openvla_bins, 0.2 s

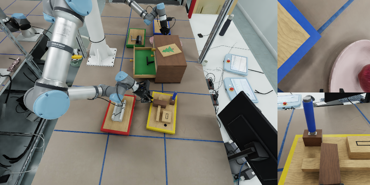R 93 53 1060, 67 50 55, -18 82 -54, 30. L 306 -628 1596, 29 79 54, 61 28 -74, 30. Camera 1006, 1 -57 -82

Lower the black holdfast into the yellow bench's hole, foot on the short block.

129 108 143 129 109 116 87 128 128 128 128 128 128 87
